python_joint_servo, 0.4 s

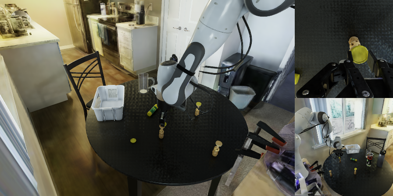R joints 22 59 -3 -104 7 164 -22, 569 181 111, 2 -1 -100, -59 81 -2, 31. Camera 90 678 722, 65 -52 -55, -63 -78 1
arm.servo_j([0.387, 1.021, -0.060, -1.817, 0.126, 2.858, -0.377])
arm.gripper.move(0.031)

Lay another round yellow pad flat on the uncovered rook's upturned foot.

arm.servo_j([0.363, 1.058, -0.040, -1.769, 0.119, 2.838, -0.409])
arm.gripper.move(0.000)
